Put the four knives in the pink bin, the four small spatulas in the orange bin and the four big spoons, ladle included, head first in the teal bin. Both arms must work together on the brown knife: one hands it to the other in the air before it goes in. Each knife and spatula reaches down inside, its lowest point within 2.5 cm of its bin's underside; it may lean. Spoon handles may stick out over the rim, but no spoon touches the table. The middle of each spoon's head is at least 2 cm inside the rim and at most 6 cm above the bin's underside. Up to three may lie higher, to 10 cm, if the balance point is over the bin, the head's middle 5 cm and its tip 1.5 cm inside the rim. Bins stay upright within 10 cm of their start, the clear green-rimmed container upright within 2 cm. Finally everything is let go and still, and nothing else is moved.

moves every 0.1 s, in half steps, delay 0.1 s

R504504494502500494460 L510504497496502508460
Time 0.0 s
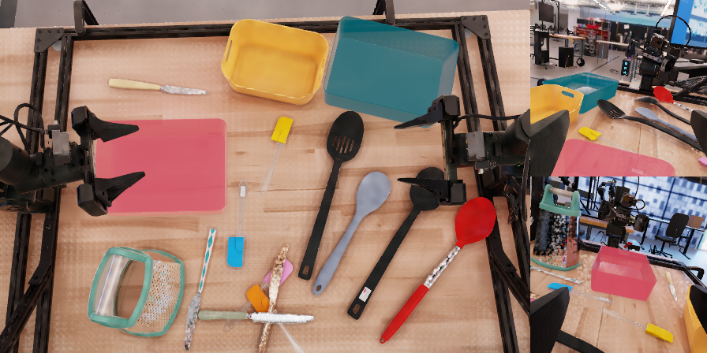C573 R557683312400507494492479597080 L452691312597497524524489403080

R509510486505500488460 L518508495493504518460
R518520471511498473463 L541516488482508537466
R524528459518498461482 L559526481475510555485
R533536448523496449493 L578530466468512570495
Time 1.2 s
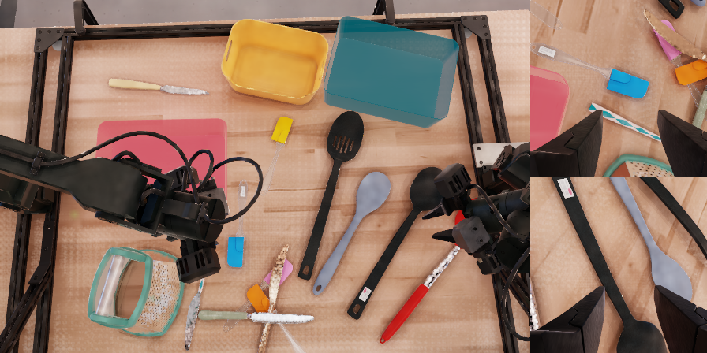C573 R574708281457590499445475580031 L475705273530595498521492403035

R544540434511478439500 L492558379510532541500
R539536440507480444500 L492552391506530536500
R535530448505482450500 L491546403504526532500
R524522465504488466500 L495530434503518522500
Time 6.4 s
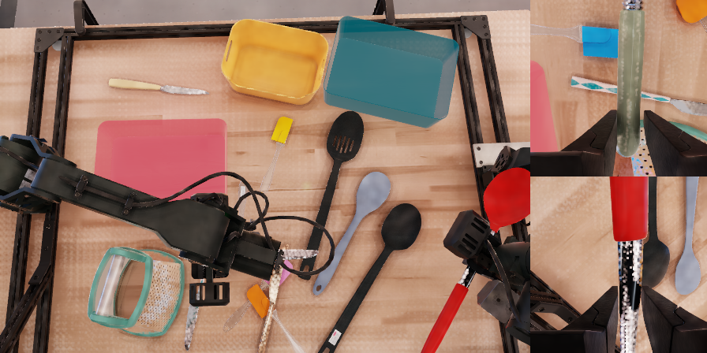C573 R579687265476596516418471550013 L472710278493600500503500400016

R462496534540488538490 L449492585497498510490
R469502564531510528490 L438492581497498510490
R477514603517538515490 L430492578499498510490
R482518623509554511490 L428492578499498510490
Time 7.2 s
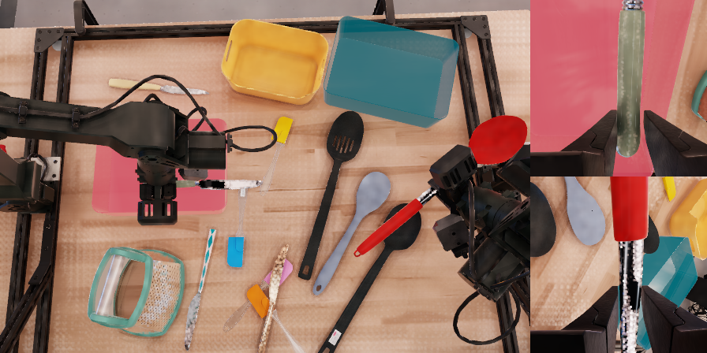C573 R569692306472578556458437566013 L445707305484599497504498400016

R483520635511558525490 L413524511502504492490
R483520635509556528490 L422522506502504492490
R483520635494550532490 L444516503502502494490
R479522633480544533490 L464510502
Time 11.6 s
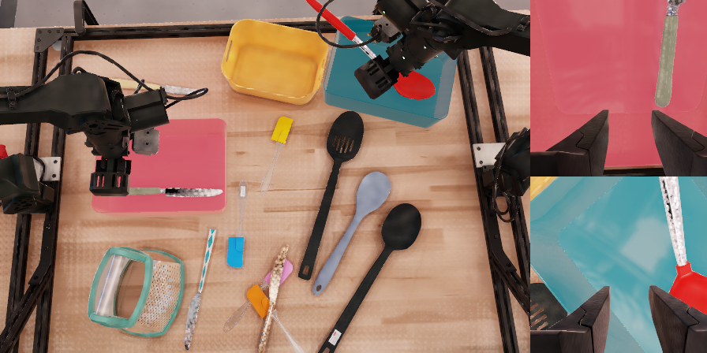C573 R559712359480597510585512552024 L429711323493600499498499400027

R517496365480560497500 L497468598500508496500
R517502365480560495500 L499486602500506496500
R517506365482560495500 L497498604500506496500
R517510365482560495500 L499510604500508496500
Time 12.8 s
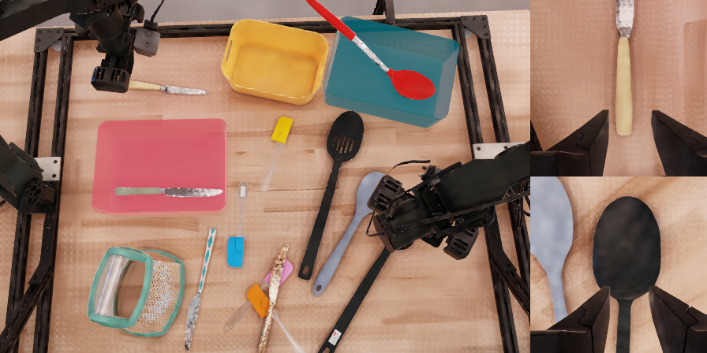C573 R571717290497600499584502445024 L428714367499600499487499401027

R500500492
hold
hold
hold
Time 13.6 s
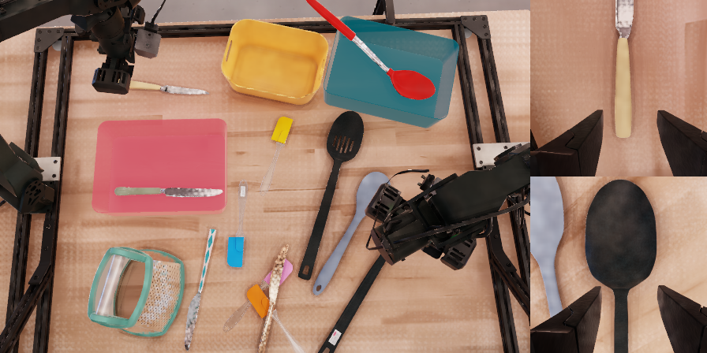C573 R569718286497600499583502444036 L428717367499600499487499401035

R449518433 L502550504
R446524427 L502552504
R455538440500502500500 L500546502
R468550454 L500536502
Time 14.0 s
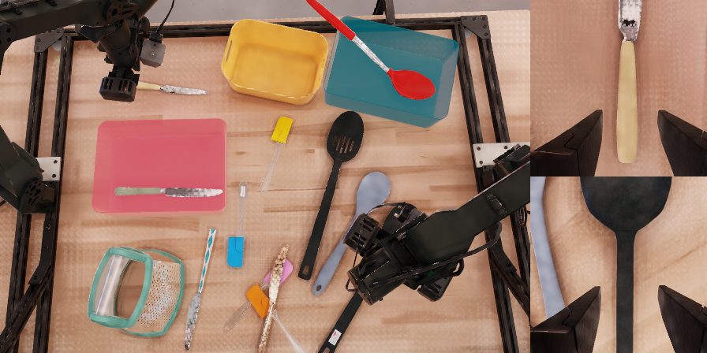C573 R559723272497600499583502444036 L429726367499600499488499401035

R483556477 L500528502
R493554490 L500522500
R498544498 L500518500
R500532500 L500514500
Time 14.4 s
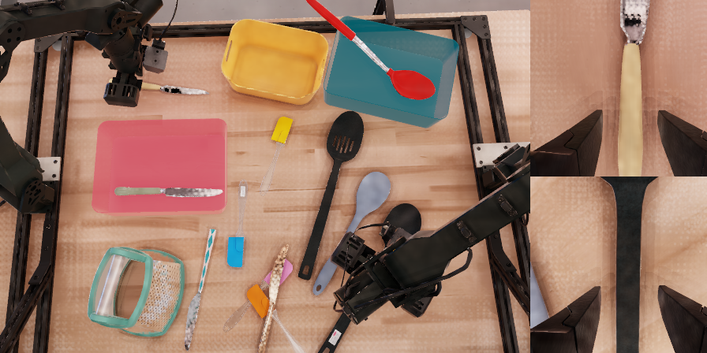C573 R556734269497600499582502444036 L428731367499600499488499401035

R500518500 L500510502
R502512500 L500508502
R502506500
R502504502
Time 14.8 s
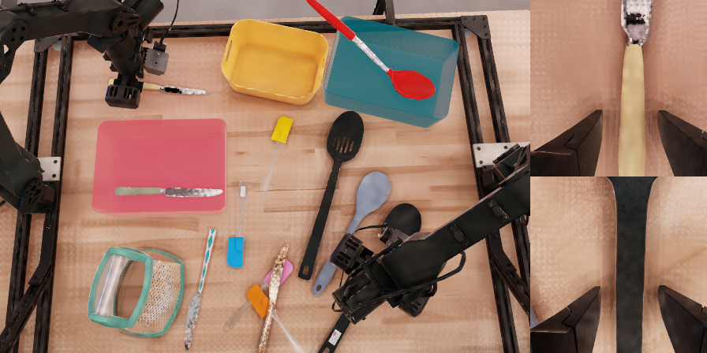C573 R556736269497600499582502444036 L428733367499600499488499401035

R502504502
R502504502
R502504502
R502504502
R502504502
R502504502
R502504502
R502504502
R502504502
R502504502
R502504502
R502502502500500498464 L502498500500498500465
R502498502500500498464 L500500500500498500465
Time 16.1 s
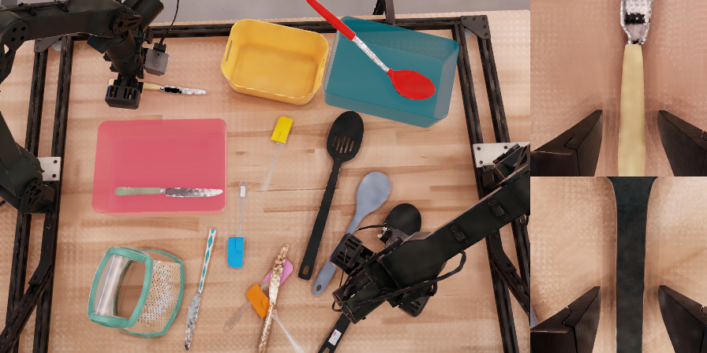C573 R557736269497600499582502443024 L428733367499600499487499401023

R500498500500500500476 L502498500500498498478
R502500500500500500483 L500500498500500500486
R500500500500500500483 L500500500500500500486
R502502502500500500483 L500500500500500500486
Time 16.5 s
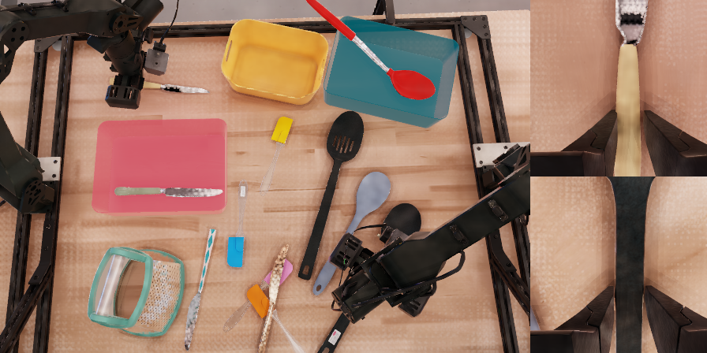C573 R556736269497600499582502443018 L429733367499600499488499401016

hold
R502490500 L500492500
R500478500 L500486500
R499456514500504500490 L500466498
R501440528500510502490 L500452496
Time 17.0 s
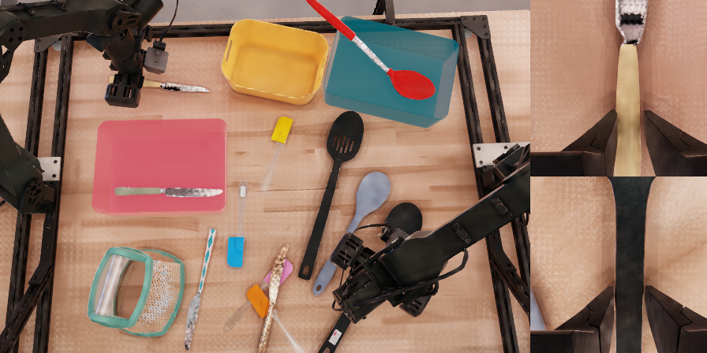C573 R556732270497600499582502443018 L429730367500600499488499401016

R501436560502520504490 L503438486
R500440584502528508490 L505432474500498500490
R502450612502536508490 L508432456500496500490
R503458626502540508490 L511436444500496500490
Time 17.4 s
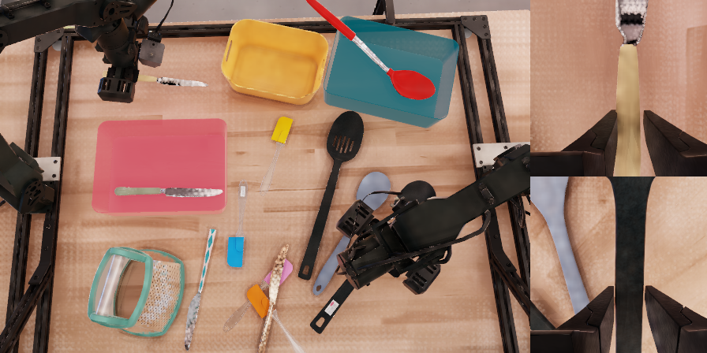C573 R557720285493600501570505429018 L430717362499600499489499401016

R503464632501542510490 L513446435500494498490
R501464630501542512490 L514454431500494498490
R501466632501542512490 L516472423498494500490
R503470632499542510490 L516486419498494500490
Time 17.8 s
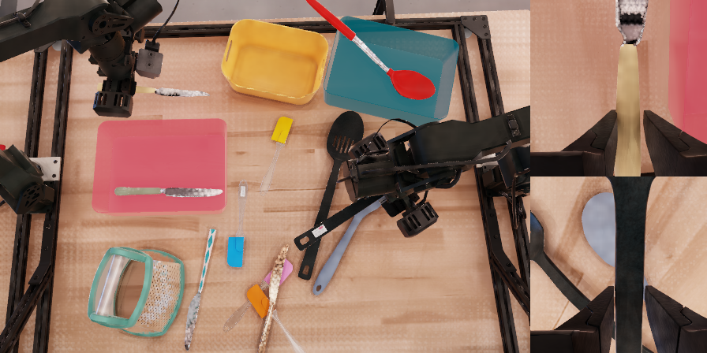C573 R558712311487599505546510412018 L432708348499600499493499400016

R505474632499542510490 L518504417500494498490
R503478632497542512490 L518514415500494498490
R501478634497542514490 L516522425
R501478634497542514490 L513522435500496500490
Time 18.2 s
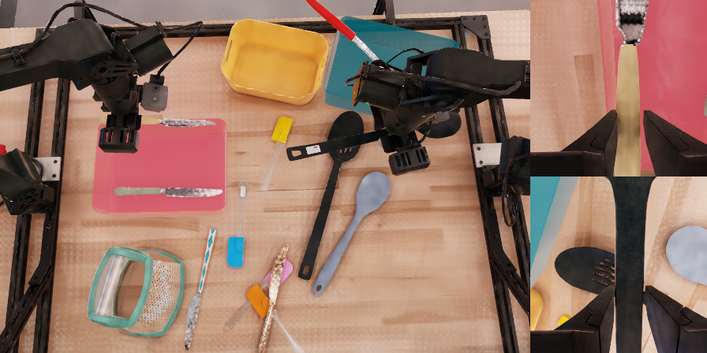C573 R559708336481598508516511402018 L436710332499600499497499400016

R501480634495542514490 L510518456
R501482634495542514490 L507510472
R501484634495542514490 L503504490
R501484634495542514490 L500502496
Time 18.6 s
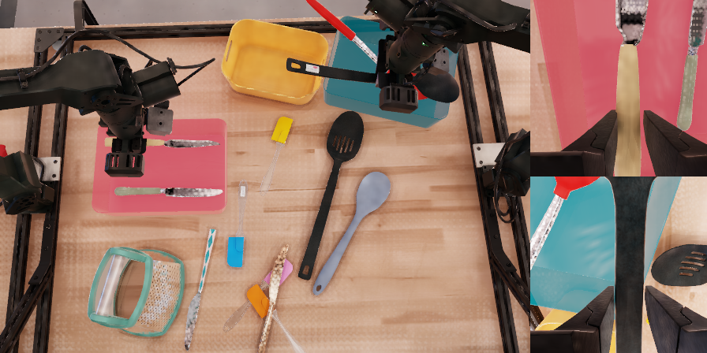C573 R560705362476596511486508401018 L437712325499600499497499400016

R502486622493538514490
R500486608493534514490
R500490574495522510490
R500494546498514506490
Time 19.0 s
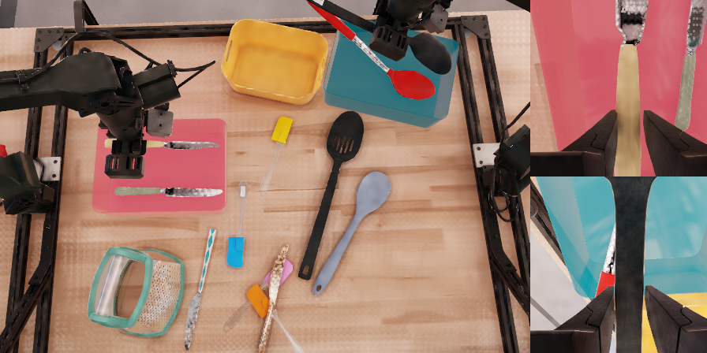C573 R560703383471595514463502407018 L437712325499600500498499400016

R499498520500506502490
R500498506
hold
hold
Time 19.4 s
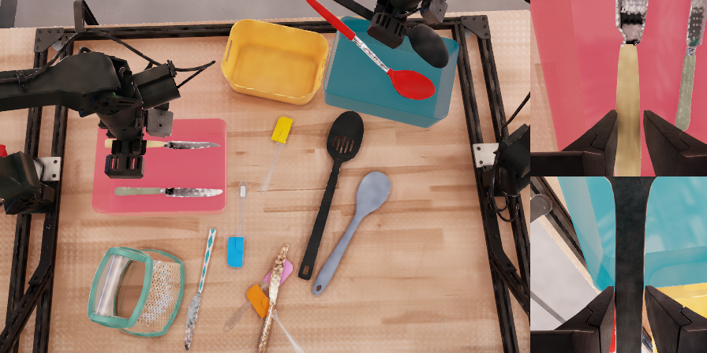C573 R560703385471595514461502408018 L437712325499600500498500400016

hold
R498510500 L500510502
R500520502 L502518502500498498490
R500542502 L502542504
R500558502 L502560506
R500564500 L502566506
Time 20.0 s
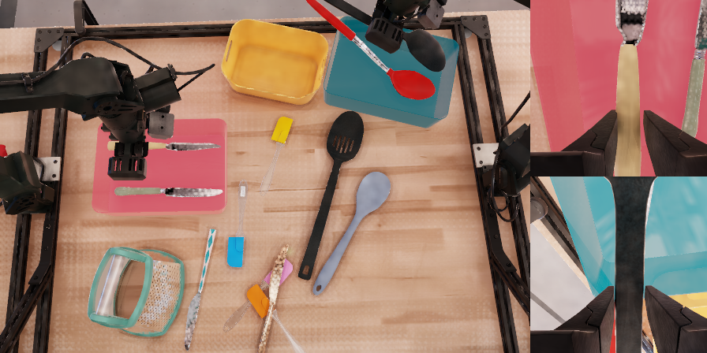C573 R560711385470594514461502408018 L437720326500600500499500400016

R500562502 L504562506
R500546502 L502546504
R500532500 L500532500
R500516500 L500518500
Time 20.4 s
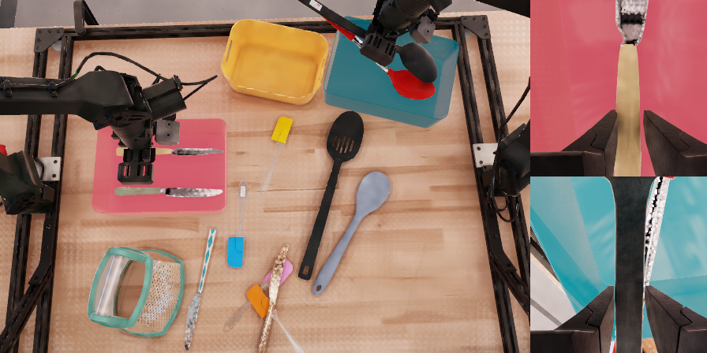C573 R560720385470594515460502408018 L437729327500600500499500400016

R500512500 L500512498
R500506500 L502504500
R500504500
hold
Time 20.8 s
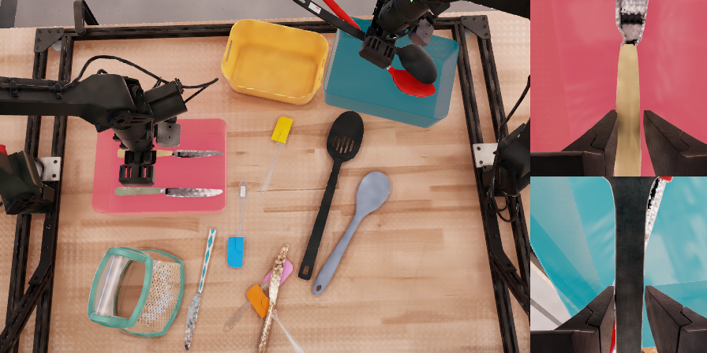C573 R560721385470594515460502408018 L437730327500600500499500400016

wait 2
R500500500500500500514 L500502500500498500514
R500500500500500500513 L500502500500500500513
R502490498500498500511 L500488500500500502512
R502478496 L498478498
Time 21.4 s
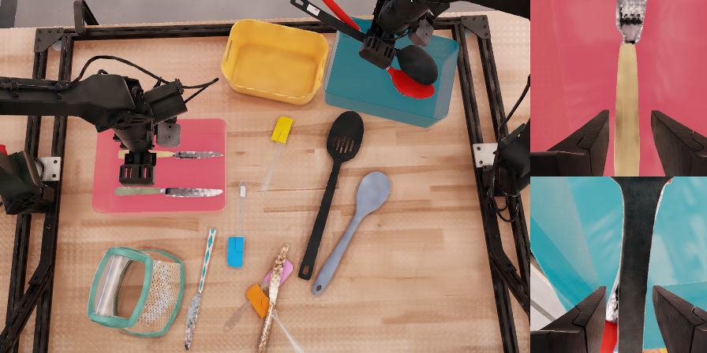C573 R560721385471595514461502408029 L438730327500600500499500400028

R497466476502486496500 L511454487498514502500
R492460454504472492500 L520436471494530504500
R478472415507448486500 L539422450488556503500
R470484390509432484500 L550422431484574507500
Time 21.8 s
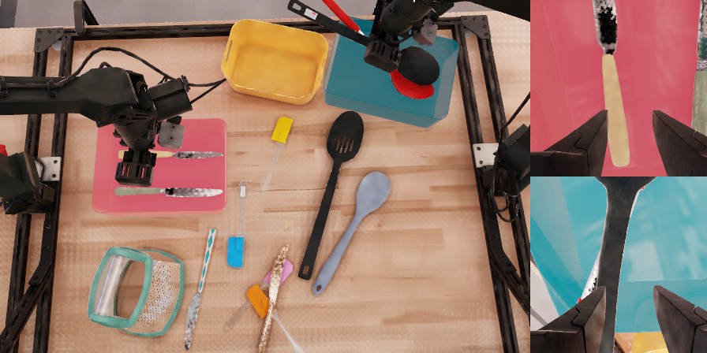C573 R558715376473596511479505402029 L442718323497600496480495402028

R465498368509418482500 L560436417480588505500
R463506362507414482500 L565452413478592503500
R461508360505412484500 L565476411474594499500
R459508360503410486500 L565490411472594497500
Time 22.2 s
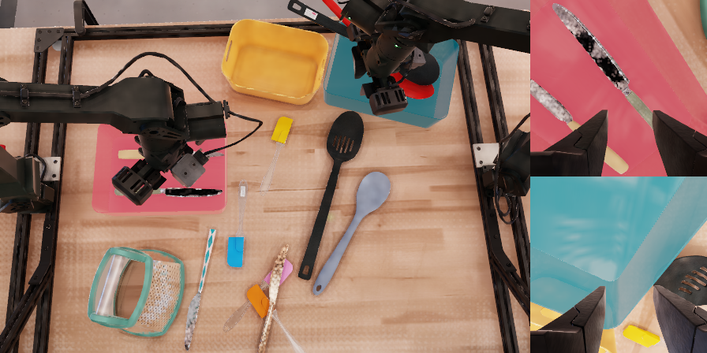C573 R551715351481598501538508408029 L456709310488598484426480435028

R459506360501410490500 L567508411468592494500
R459506360498410492500 L569516411468590490500
R465506374496420494500 L560524419468582490500
R466504386496428496500 L554524429471572488500
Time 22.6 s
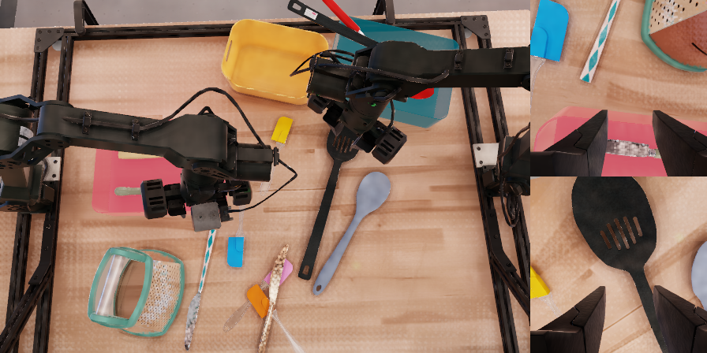C573 R542716326490599490585503447029 L473713295480594471403478496028

R476502425498452498500 L537518452478548491500
R485500451498470498500 L524512469488530493500
R493500482498486500500 L511506487496512498500
R496498494 L502502496
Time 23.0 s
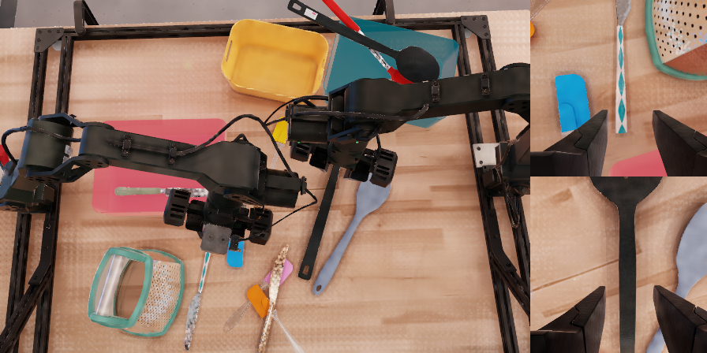C573 R537717315495599486595501470029 L480717287476591467404483522028

hold
hold
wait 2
R500510498500502500507 L498510496
R500520498500502500507 L496520492
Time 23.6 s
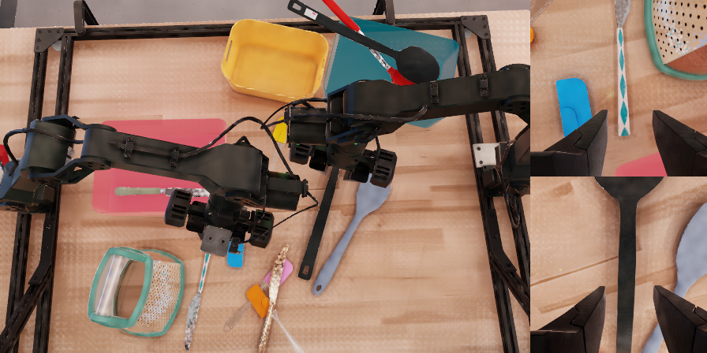C573 R537717315495599486595501470032 L480717288475591467404482522028

R500542496500502500505 L493542486
R500560492 L493558480498498500500
R501566490 L491562478
R498560492 L491558478500496500500
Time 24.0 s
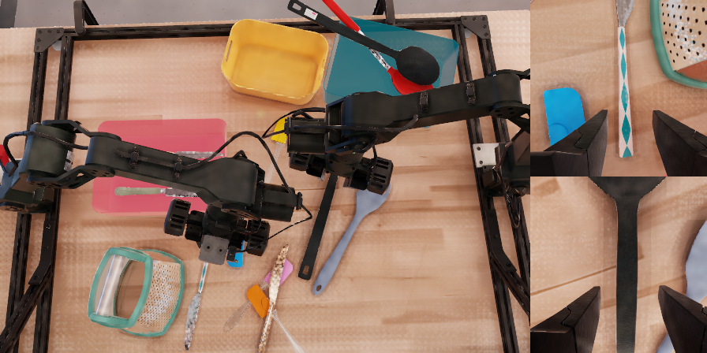C573 R538727313495599486595501469037 L478727284476591466404483522028

R496544496 L493544484
R498532496 L495532490
R498518498 L498518496
R500512498 L498512498
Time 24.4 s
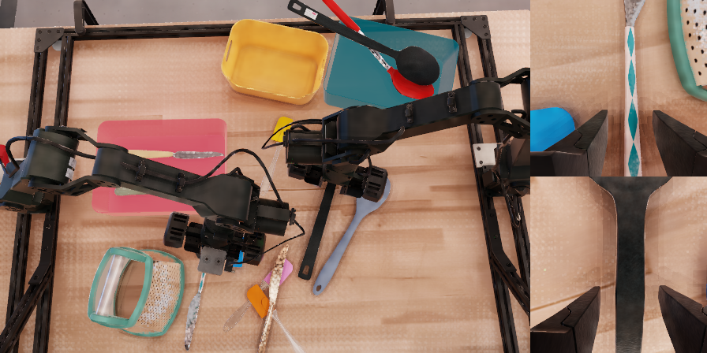C573 R537735313494599486595501469037 L477734281477591466404483520028

R500506500 L500504498
hold
hold
hold
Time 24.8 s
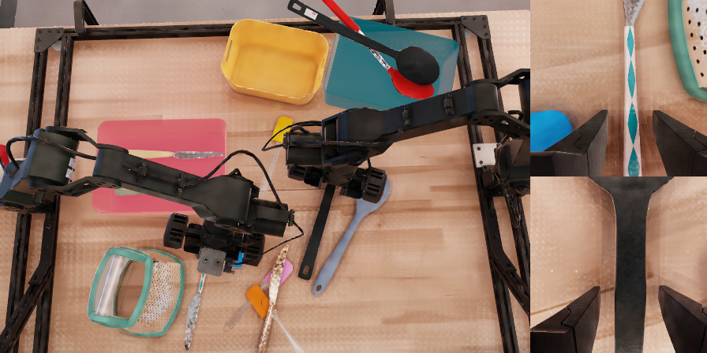C573 R537735312494599486595501469037 L477734281477591466404483520028

hold
R500500500500500500463 L500504502500500500472
R500500500500500500463 L500506502500500500472
R500500500500500500476 L500504500500500500484
R500500500500500500483 L500502500500500500492
